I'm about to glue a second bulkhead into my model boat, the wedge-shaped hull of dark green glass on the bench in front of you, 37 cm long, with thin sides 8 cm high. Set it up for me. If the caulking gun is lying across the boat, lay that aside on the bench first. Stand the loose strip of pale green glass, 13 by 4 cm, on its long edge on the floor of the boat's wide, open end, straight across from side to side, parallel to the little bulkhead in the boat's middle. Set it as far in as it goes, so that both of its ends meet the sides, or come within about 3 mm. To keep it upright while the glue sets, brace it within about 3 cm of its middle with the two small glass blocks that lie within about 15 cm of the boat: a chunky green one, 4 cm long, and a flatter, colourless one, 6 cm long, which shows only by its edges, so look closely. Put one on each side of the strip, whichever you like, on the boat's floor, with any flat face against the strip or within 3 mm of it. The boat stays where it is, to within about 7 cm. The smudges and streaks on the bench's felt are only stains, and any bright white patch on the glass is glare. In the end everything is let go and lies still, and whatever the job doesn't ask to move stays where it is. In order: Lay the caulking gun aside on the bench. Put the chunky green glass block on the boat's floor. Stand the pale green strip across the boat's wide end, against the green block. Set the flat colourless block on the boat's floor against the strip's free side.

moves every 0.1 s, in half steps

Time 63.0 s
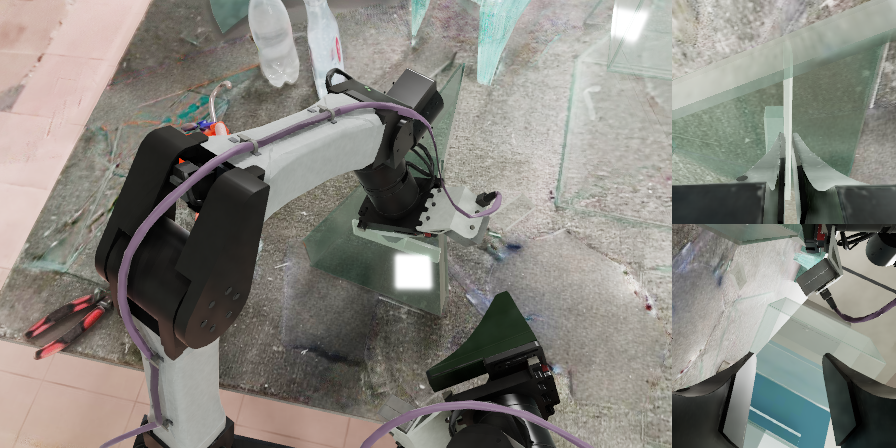C561 R530635294484540590470411534056 L506669334531594486459499409005

R508510499499502494500 L502504524
R508510499499502494500 L504506524
R508510499499502494500 L503506522
R508510499499502494500 L505506521
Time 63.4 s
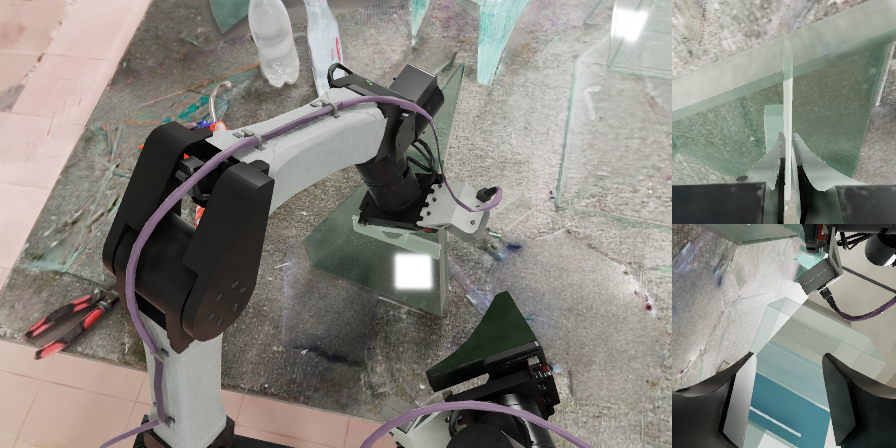C561 R530635294484540590470411534056 L506669336530594485459498409005

R508510499499502494500 L505506519
R508510499497502494500 L505506517
R508512499497502492500 L504506516
R508510499499502492500 L504506516
R508510499499502494500 L504506516
R508510499499502494500 L504506516
R508510499499502494500 L504506516
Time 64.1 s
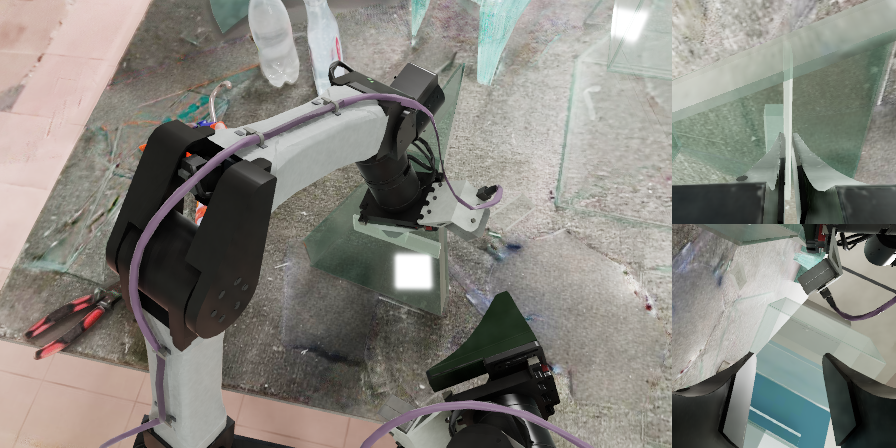C561 R530635294484540590470411534056 L506669336530594485459498409005

R508510499499502494500 L504506516
R508510499499502494500 L504506516
R508510499497502494500 L504506514
R508512499497502492500 L504506512
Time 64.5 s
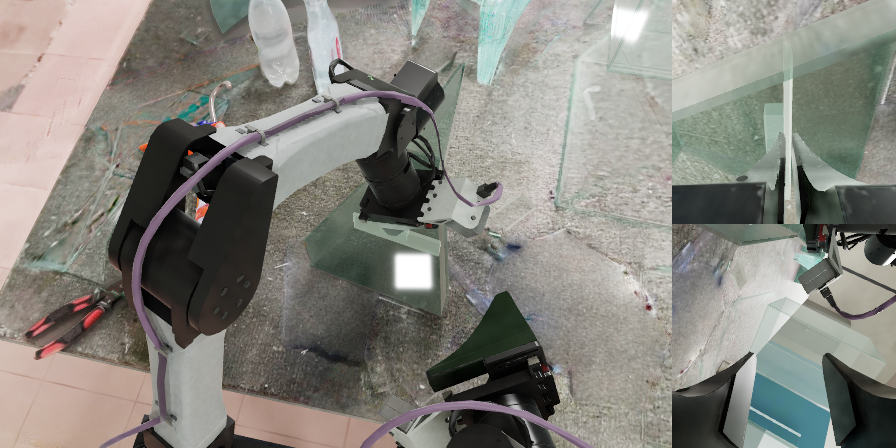C561 R530635294484540590470411534056 L506669337530594485460498409005

R508512499499502492500 L503506510
R508510497499502494500 L503506510
R508510499499502494500 L503506510
R508510499499502494500 L503506510
R508512499497502492500 L503506510
R508510499499502494500 L503506508
R508510499499502494500 L503506508
